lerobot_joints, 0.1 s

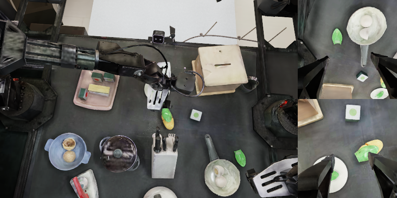R joints 7 15 7 -14 39 23, -31 52 109, 8 51 -86, 99 -15 1, 54. L joints 45 -19 30 2 80 -70, 177 292 176, 1 2 -100, 38 -92 -1, 70. Camera 168 -21 748, -29 0 -96, -6 100 2
{"right_j1.pos": 7.1, "right_j2.pos": 15.1, "right_j3.pos": 7.2, "right_j4.pos": -13.9, "right_j5.pos": 38.9, "right_j6.pos": 23.3, "right_grip.pos": 73, "left_j1.pos": 44.6, "left_j2.pos": -18.8, "left_j3.pos": 29.6, "left_j4.pos": 2.5, "left_j5.pos": 80.2, "left_j6.pos": -69.8, "left_grip.pos": 96}

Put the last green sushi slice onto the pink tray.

{"right_j1.pos": 3.9, "right_j2.pos": 24.1, "right_j3.pos": -4.2, "right_j4.pos": -12.1, "right_j5.pos": 38.3, "right_j6.pos": 20.1, "right_grip.pos": 73, "left_j1.pos": 44.6, "left_j2.pos": -18.8, "left_j3.pos": 29.6, "left_j4.pos": 2.5, "left_j5.pos": 80.2, "left_j6.pos": -69.8, "left_grip.pos": 96}
